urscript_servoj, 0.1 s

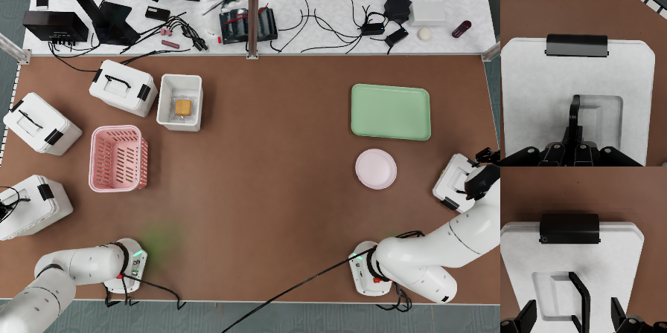R joints -36 43 -19 -82 6 100 -19, 371 -1005 102, -35 23 -91, -56 -83 1, 77. L joints 5 -22 59 -145 24 130 -77, 187 928 201, 0 1 -100, 84 55 0, 8. Camera 142 -3 1302, 19 0 -98, 1 -100 0
servoj([-0.6264, 0.7474, -0.3290, -1.4324, 0.1029, 1.7438, -0.3389]) # right
rq_move(34) # right
servoj([0.0848, -0.3761, 1.0290, -2.5236, 0.4194, 2.2771, -1.3443]) # left
rq_move(233) # left

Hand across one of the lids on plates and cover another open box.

servoj([-0.6195, 0.7220, -0.3306, -1.5210, 0.1142, 1.8119, -0.3230]) # right
servoj([0.0498, -0.3274, 1.0660, -2.5068, 0.3944, 2.3025, -1.3160]) # left
rq_move(255) # left
